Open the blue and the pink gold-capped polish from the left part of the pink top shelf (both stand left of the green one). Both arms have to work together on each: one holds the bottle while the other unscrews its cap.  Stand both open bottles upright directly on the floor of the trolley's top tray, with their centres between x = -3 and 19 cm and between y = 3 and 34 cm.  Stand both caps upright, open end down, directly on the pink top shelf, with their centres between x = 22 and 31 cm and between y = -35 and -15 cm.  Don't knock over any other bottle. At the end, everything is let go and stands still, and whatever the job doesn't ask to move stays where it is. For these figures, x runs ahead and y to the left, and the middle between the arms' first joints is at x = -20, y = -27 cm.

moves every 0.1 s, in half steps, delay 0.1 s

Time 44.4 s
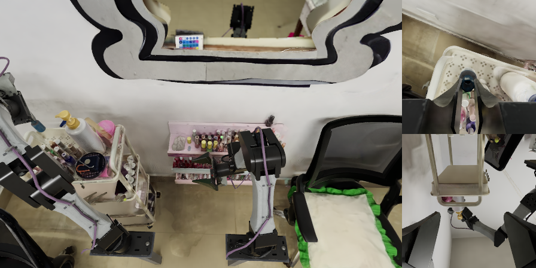C556 R491712344406535497503499400086 L351652370476572566594500534015

L494514506
L487528513
L480544519
L476556524
L480564519
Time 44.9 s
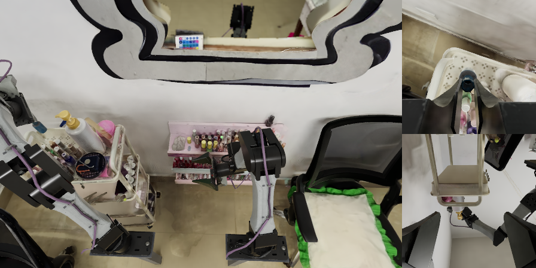C556 R491712344406535497503499400086 L349657372477572565594499534015

L487564513
L491558509
L491542509504498504490
L489516509506498506490
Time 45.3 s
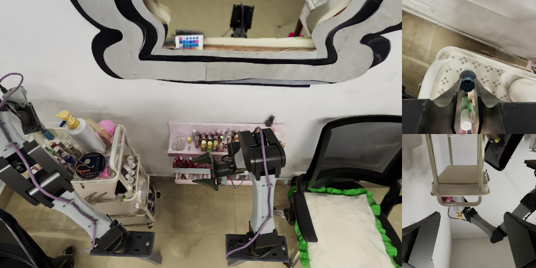C556 R491712344406535497503499400086 L349670372479575563594498534015

L489506509508498507490
L493506508506498506490
L496510504504498504490
L498498504504498504490
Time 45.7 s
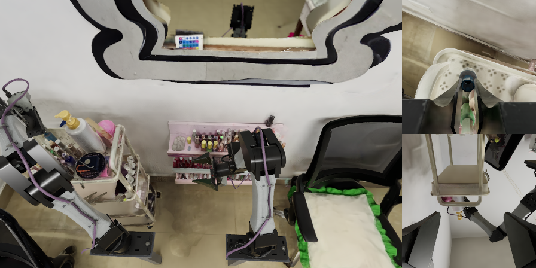C556 R491712344406535497503499400086 L348675373478574564594498534015

L496494504506498504490
L498496504504498504490
L498500500
L498494502
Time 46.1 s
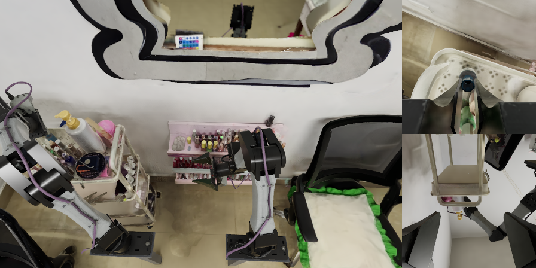C556 R491712344406535497503499400086 L348677373478573564594499534015

L500498498
L502504496
L504504494
L507504492
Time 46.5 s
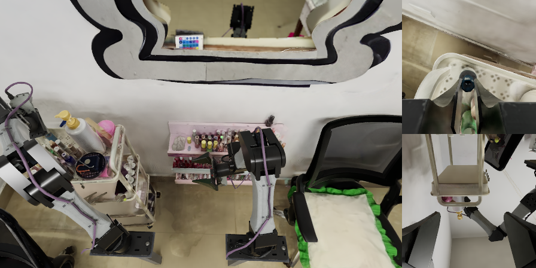C556 R491712344406535497503499400086 L347677374476571566594500534015

L509504489
L509504489
L509504487
L509504487
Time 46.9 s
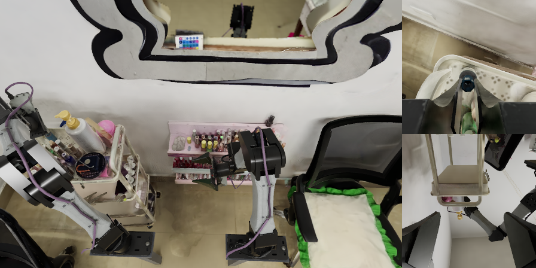C556 R491712344406535497503499400086 L347677375476570567594500534015

L509504489
L509504489
L509504489
L507504489
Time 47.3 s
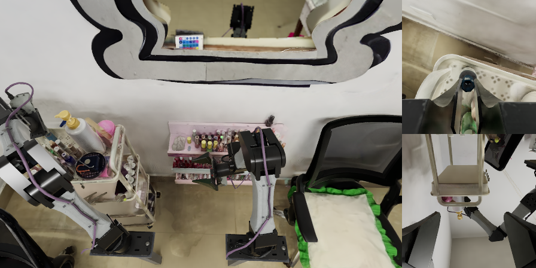C556 R491712344406535497503499400086 L347677374476570567594500534015

L505504490
L502502494
L502502496
hold
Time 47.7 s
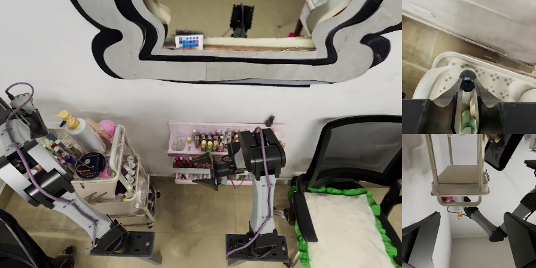C556 R491712344406535497503499400086 L347677374476571566594500534015

hold
hold
hold
L500502498500500500520
L500502498500500500520
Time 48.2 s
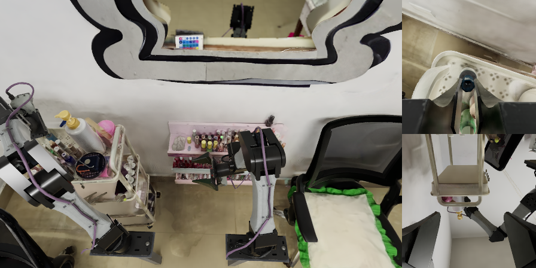C556 R491712344406535497503499400086 L348678374476572566594500534016

L500500500500500500517
L489486511508502505500
L485480517510502507500
L485480517510502507500
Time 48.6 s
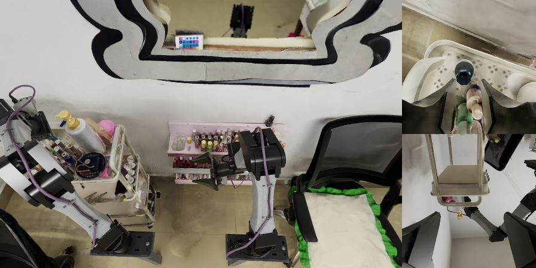C556 R491712344406535497503499400086 L350680371479575562594498535034

L485482517510502507500
L485480517510502507500
L487482513508502507500
L493458508506502504500
L498434500
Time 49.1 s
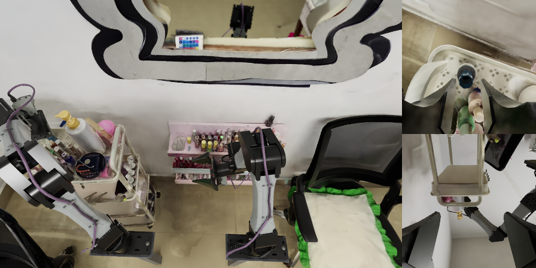C556 R491712344406535497503499400086 L348679372477573564594499535034

L512412479
L530406452
L548426424494500494500
L553440406494498494500
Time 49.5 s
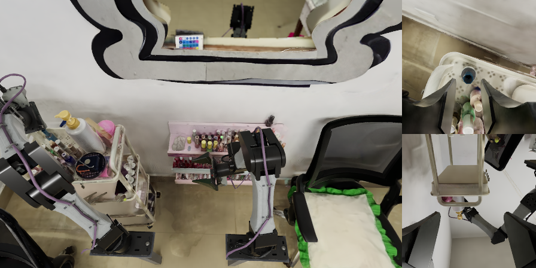C556 R491712344406535497503499400086 L348666372475570567594501535034

L558460400494498496500
L552494420493500491500
L556516424491502489500
L560522424491502489500
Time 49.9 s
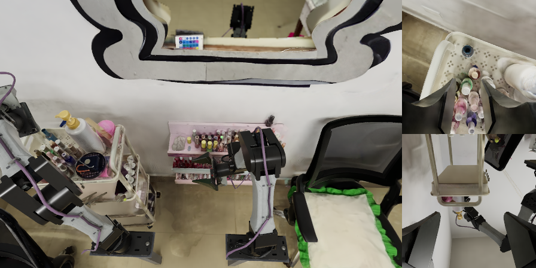C556 R491712344406535497503499400086 L354656361472568568593502537034

L571520413491500491500
L558508430492500493500
L561506437494500496500
L567516437494500494500
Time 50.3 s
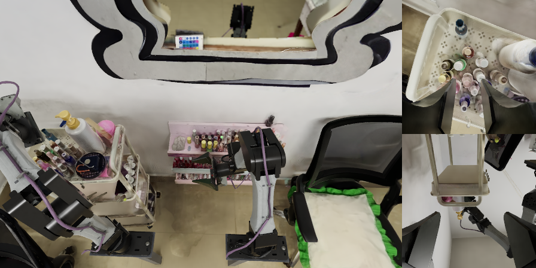C556 R491712344406535497503499400086 L361655352472569567592501538034

L582526428493500491500
L563520443492500493500
L568516455492504493500
L579524462493506491500
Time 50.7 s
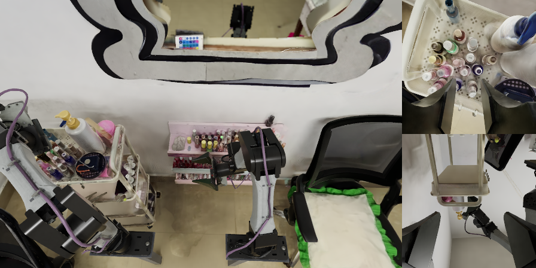C556 R491712344406535497503499400086 L370655344471568567592502538034

L600532458491510489500
L583528466491508491500
L582522472490512493500
L586528477489516491500
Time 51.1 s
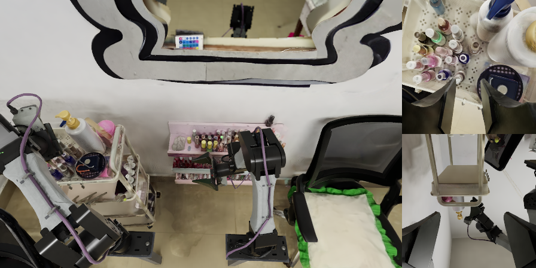C556 R491712344406535497503499400086 L381654341474567569594502533034

L602536474487522489500
L580532474489516491500
L582532476489516491500
L588532481489518493500
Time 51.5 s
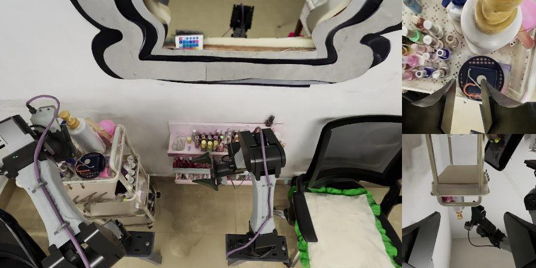C556 R491712344406535497503499400086 L393654340482567572597502523034

L602534482487520491500
L570532477487510493500
L564532477486508495500
L570536477484508495500
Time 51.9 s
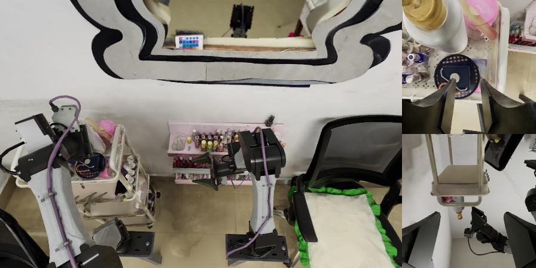C556 R491712344406535497503499400086 L407654342492567574600501509034

L576536480484510495500
L576534480486510497500
L574536480486508499500
L558536480486506499500
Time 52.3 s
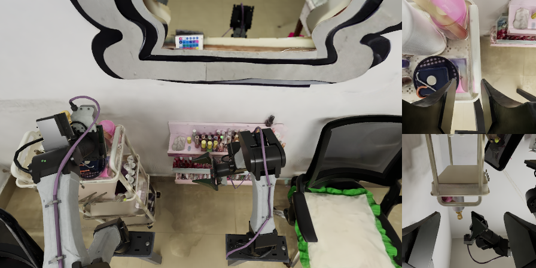C556 R491712344406535497503499400086 L420655342502568574600500498034

L555536484488506499500
L557538490488506501500
L553538492490506501500
L554536502492506503500
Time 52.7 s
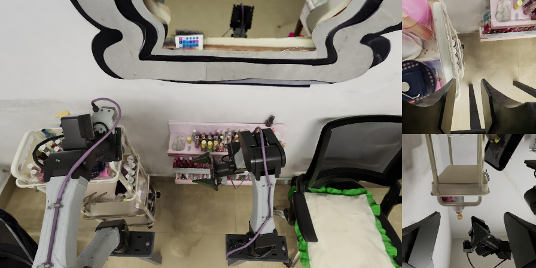C556 R491712344406535497503499400086 L433657342511570571599499486034

L551538512494506504500
L557540516496508504500
L558548525496510504500
L558552531496510506500
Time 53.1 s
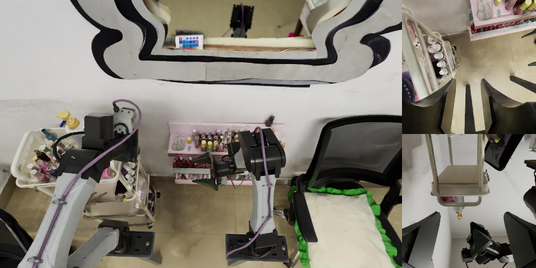C556 R491712344406535497503499400086 L445660343519570569597498476034

L559552535496512506500
L540544529498506506500
L538548531500508504500
L541552535500510504500
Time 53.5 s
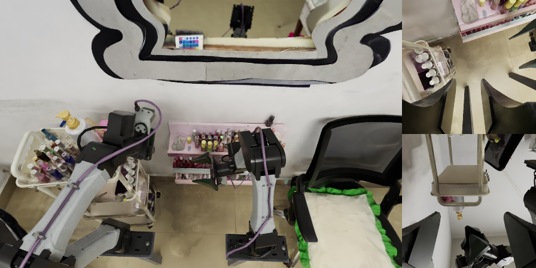C556 R491712344406535497503499400086 L455665348525571566594498466034

L553562542498514506500
L542552533498512506500
L540552533500512506500
L541554537502516504500
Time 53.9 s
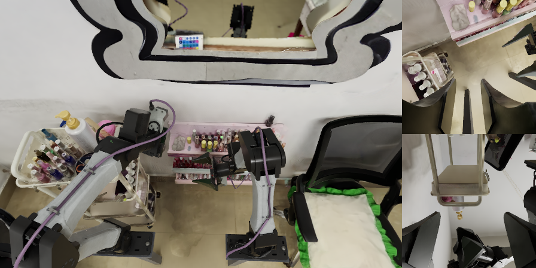C556 R491712344406535497503499400086 L463671353530571563591498459034

L553566542500520506500
L542560529500518506500
L546556530500520504500
L550552534502522502500
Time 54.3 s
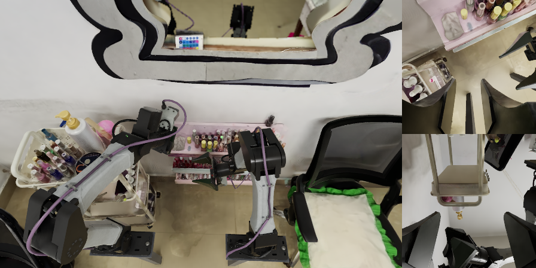C556 R491712344406535497503499400086 L470678360534572561588499453034

L559564541500526502500
L550548530500522502500
L553536536504524500500
L561528545508526499500
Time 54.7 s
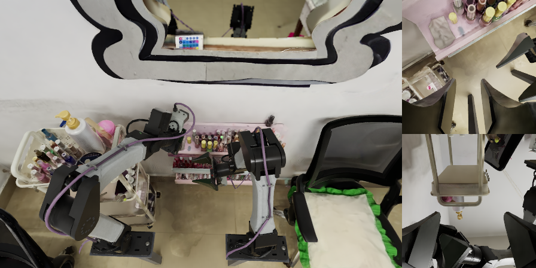C556 R491712344406535497503499400086 L477687364538574556583498445034

L570538554506528500500
L553536536504522502500
L553538534502522500500
L555538534504524500500
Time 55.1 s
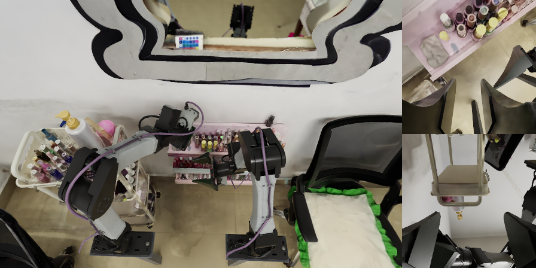C556 R491712344406535497503499400086 L485692371544573553577499437034

L561544541502526500500
L544538526502522502500
L537534519502520502500
L535528517502518502500
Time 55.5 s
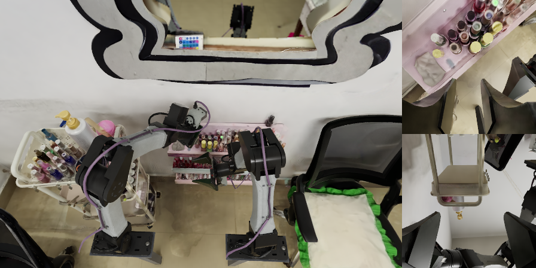C556 R491712344406535497503499400086 L492697377549572549571499430034

L537530519500516502500
L533534513500516502500
L524532506498514502500
L520530504498512502500
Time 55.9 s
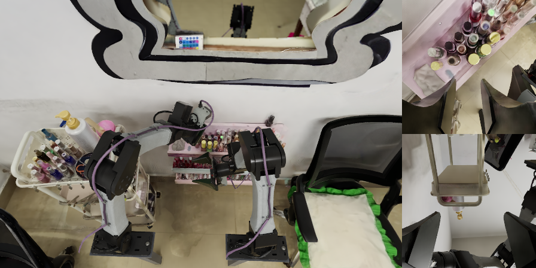C556 R491712344406535497503499400086 L497700380552571547567499426034

L520526506498510502500
L520526506498510504500
L520528504498510504500
L518530501498512504500
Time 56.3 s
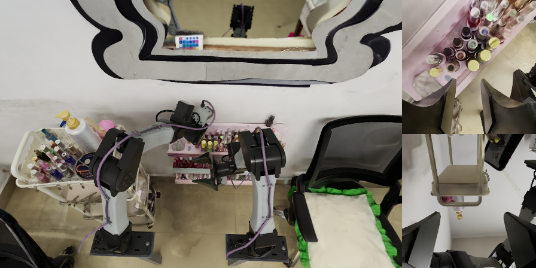C556 R491712344406535497503499400086 L499701382554571546565499424034

L512530497498510504500
L508528495498508504500
L507522492498506504500
L507522492498506504500
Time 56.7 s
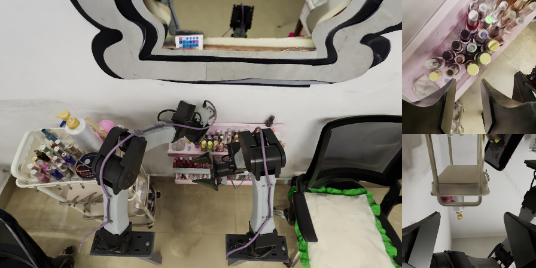C556 R491712344406535497503499400086 L500702383555571545564500423034

L507522492496506504500
L504522494496506504500
L504520494496504502500
L500514494
L500506496
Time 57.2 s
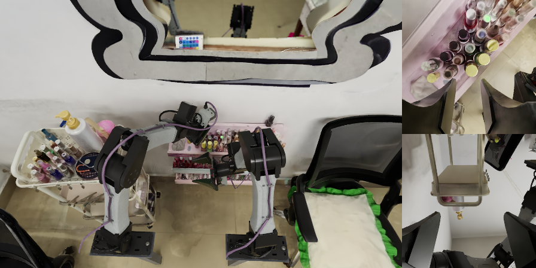C556 R491712344406535497503499400086 L501704383555571543562500422034

L500504496
L498504496
L498504498
L498504498
L498504498
L498504498
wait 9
L502518498
L506532498
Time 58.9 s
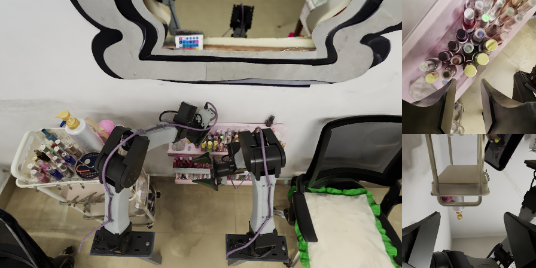C556 R491712344406535497503499400086 L501704382555572543562499421034

L508546501
L510546501
L508538503
L506526506
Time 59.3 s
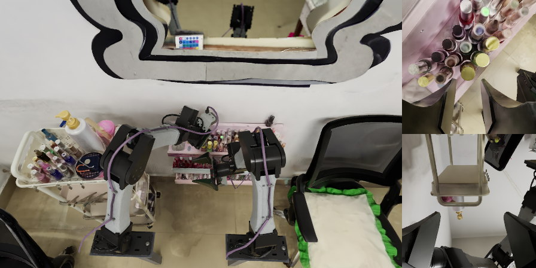C556 R491712344406535497503499400086 L502711382555573541561498421034

L505520508
L503518508
L504518504
L502520502
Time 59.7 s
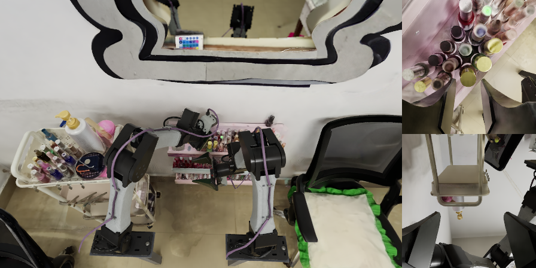C556 R491712344406535497503499400086 L503715383555572541561499421034

L502520502
L502520502
L500514502
L500508502
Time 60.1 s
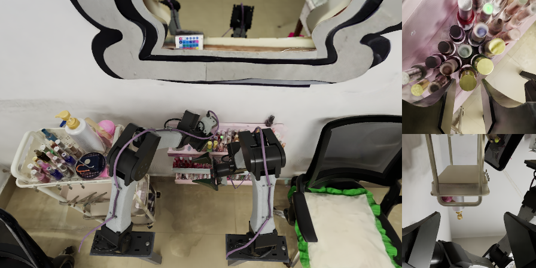C556 R491712344406535497503499400086 L503717383555572541561499421034

hold
hold
hold
L498504500
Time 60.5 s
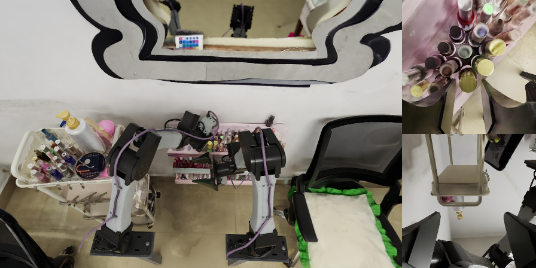C556 R491712344406535497503499400086 L503718383556572541561499421034

hold
hold
hold
hold
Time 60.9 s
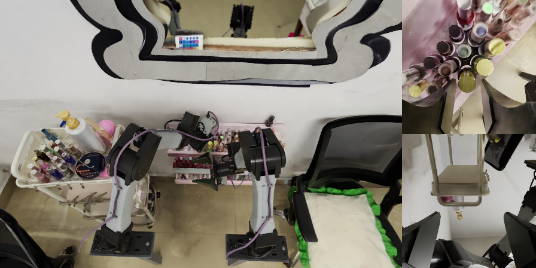C556 R491712344406535497503499400086 L504718383556572542561499421034

L496500502
hold
hold
hold
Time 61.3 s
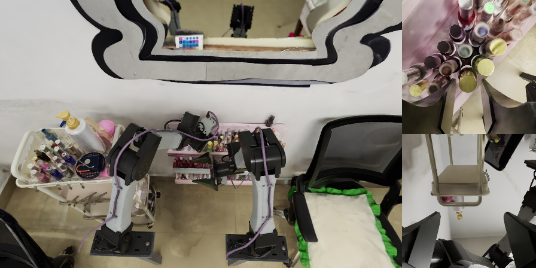C556 R491712344406535497503499400086 L503718383555572542562499421034

hold
L500500500500500502466
L500498500500500500466
L500498500500500500482
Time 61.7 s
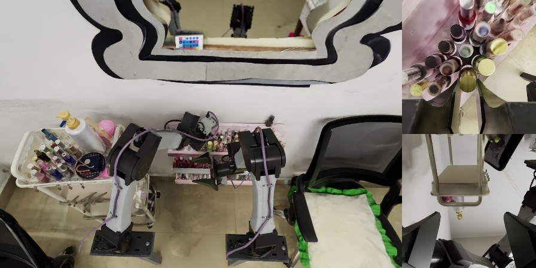C556 R491712344406535497503499400086 L503718383555572543562499421020

L500498500500500500482
L500498500500500500482
L500474500
L500450500
L500416500
L500382500
L486366477502512498490
L472368454502524496490
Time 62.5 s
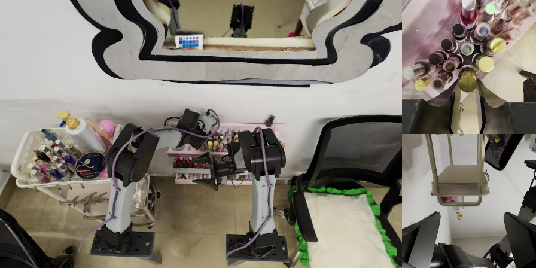C556 R491712344406535497503499400086 L502713383553574542562499422020

L457400432502532496490
L448440416500538498490
L442472415498538498490
L446478416498542498490
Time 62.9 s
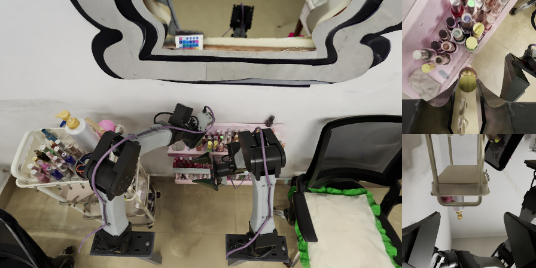C556 R491712344406535497503499400086 L497701374558573536553500415020

L452470420502544494490
L458460424505544492490
L460460423507546490490
L460466417505548490490
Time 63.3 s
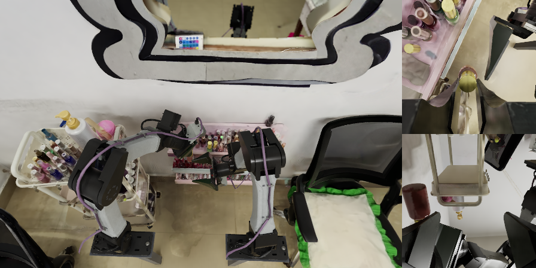C556 R491712344406535497503499400086 L487702362562575524538498408020

L466470421503544490490
L494474421501548490490
L520476427501550490490
L527476440501542490490
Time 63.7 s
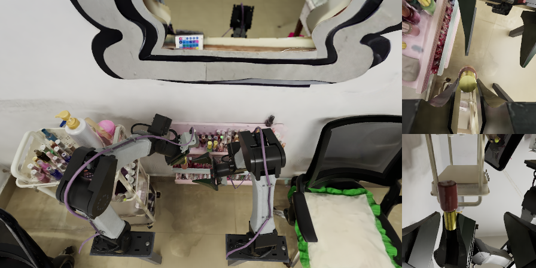C556 R491712344406535497503499400086 L482701353565574513521499402020

L536476453501536490490
L541476463499530490490
L542474473499526490490
L540474481499522490490
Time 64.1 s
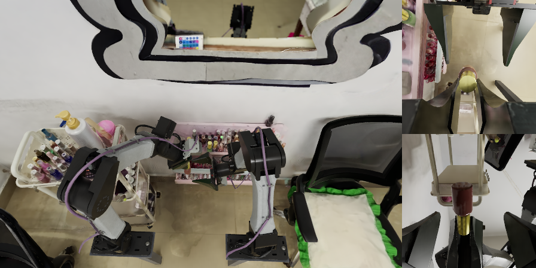C556 R491712344406535497503499400086 L486702347567574504506499400020

L535476489499516492490
L529480488497514492490
L529480488497514492490
L529480490497514492490
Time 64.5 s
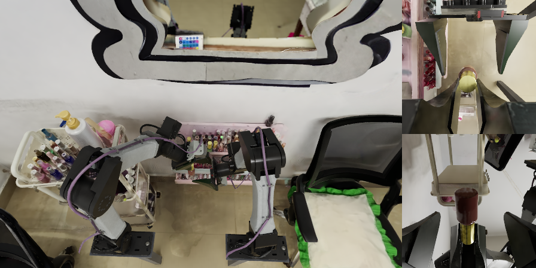C556 R491712344406535497503499400086 L490701346567574500500500400020

L531480490497514492490
L527478490497514492490
L521478490497512492490
L515478491497510492490
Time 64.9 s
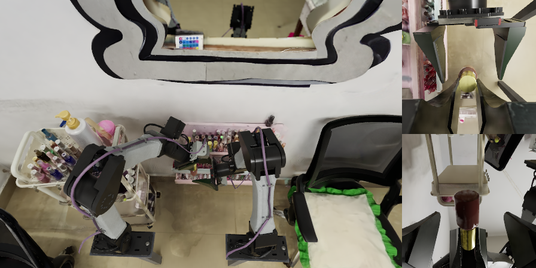C556 R491712344406535497503499400086 L492701346567574498497501400020

L513478491495508492490
L515478491495508492490
L515478491495508492490
L513482493497506492490
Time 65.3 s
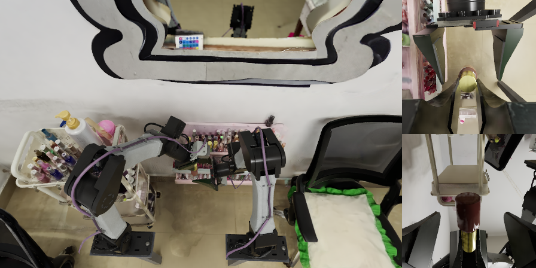C556 R491712344406535497503499400086 L493700346568573497496500400020

L507490490496504496490
L503496492
L500498496
hold
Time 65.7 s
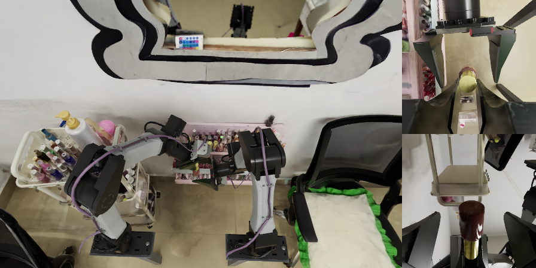C556 R491712344406535497503499400086 L494699345570571494494498400020

L500498504
L500498504
L500498504
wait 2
R500500500500500500460
R500500500500500500460
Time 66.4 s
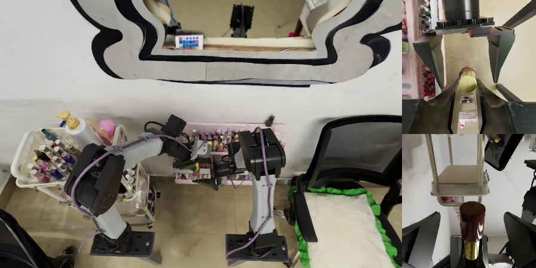C556 R491712344406535497503499400078 L495699345570571494493498400020

R500500500500500500460
R500500502500500500460
R500500502500500500460
R500500502500500500472
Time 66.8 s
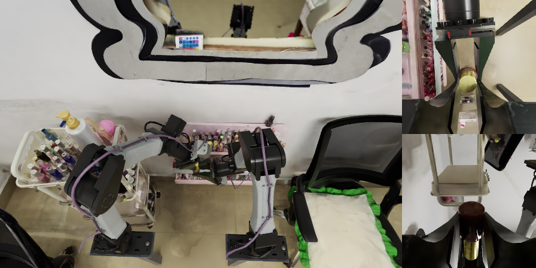C556 R491712344406535497503499400029 L495699345570571494493499400020

R500500502500500500472
R500500502500500500472
L500498500500482500490
R500500500 L500496502500466500490
L498498500500450500490
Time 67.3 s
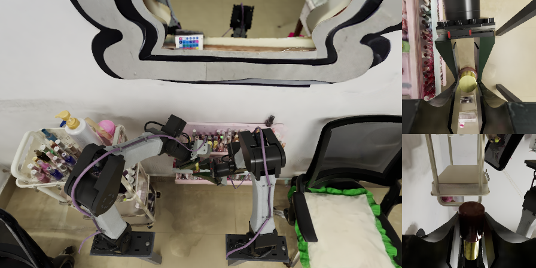C556 R491712344406535497503499400029 L495699345570571496496498400020

L498496502500442500490
L498496502500436500490
L498496504498434500490
L498496504498432498490
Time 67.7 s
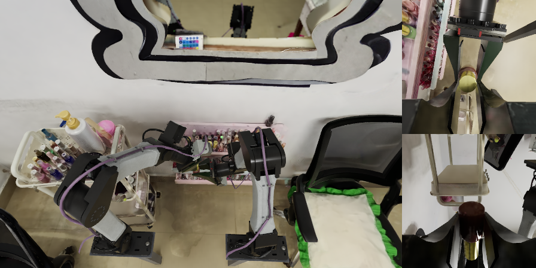C556 R491711344406534497503499400029 L495699345568572513519500402020

L498496504498432498490
L498496504500432496490
L496496504500432496490
L496496504502432496490
